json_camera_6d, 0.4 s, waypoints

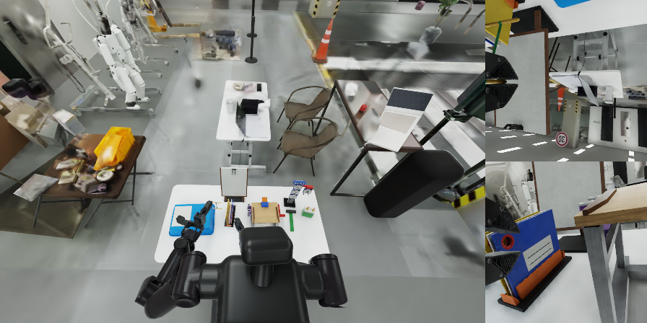R -43 410 1327, -39 -43 81, -4 89 45, 23. L -216 276 1277, 34 -56 75, 4 -79 -61, 5. Camera 1420, 2 -62 -79
{"right": {"position": [-0.043, 0.410, 1.327], "rotation": [0.919, -0.141, 0.368, -0.044, 0.891, 0.451], "gripper": 0.023}, "left": {"position": [-0.216, 0.276, 1.277], "rotation": [-0.941, -0.235, 0.245, 0.039, -0.792, -0.610], "gripper": 0.005}}

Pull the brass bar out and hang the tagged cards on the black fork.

{"right": {"position": [-0.049, 0.408, 1.330], "rotation": [0.918, -0.142, 0.371, -0.044, 0.891, 0.451], "gripper": 0.024}, "left": {"position": [-0.240, 0.336, 1.303], "rotation": [-0.935, -0.245, 0.258, 0.041, -0.794, -0.606], "gripper": 0.000}}
